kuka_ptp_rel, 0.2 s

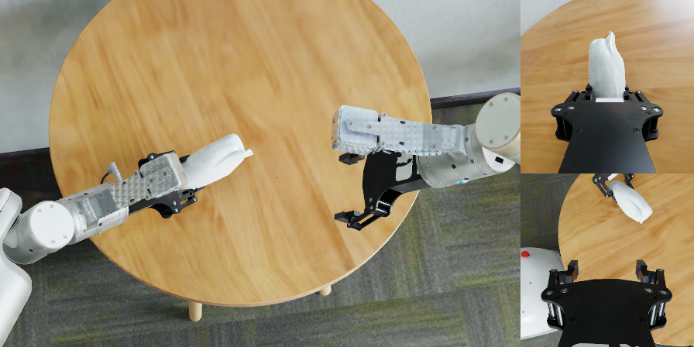R joints 56 41 -55 -89 15 40 63, 469 -94 182, 12 58 -81, 98 -19 1, 69. L joints -39 37 56 -65 -16 -1 -36, 547 119 51, 45 -65 -61, -89 -36 -28, 38. Camera 178 40 1056, 34 -3 -94, -8 -100 0

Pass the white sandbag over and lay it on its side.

R: PTP_REL {A1 2.06, A2 1.15, A3 -3.15, A4 0.13, A5 3.17, A6 -0.50, A7 -2.10}
L: PTP_REL {A1 -1.07, A2 -1.46, A3 -0.23, A4 2.43, A5 -1.72, A6 3.13, A7 -1.98}
L: GRIP(18.7)
